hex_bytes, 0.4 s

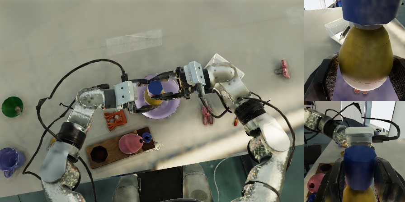R 5 653 172, -98 -3 -20, -20 -4 98, 33. L 8 724 175, 96 25 15, 13 7 -99, 54. Camera 822, 0 98 22, 100 0 0

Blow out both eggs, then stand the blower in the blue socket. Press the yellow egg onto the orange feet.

8018088007FE80C7F4FFF7FF8017FE7FF8007FBD6E
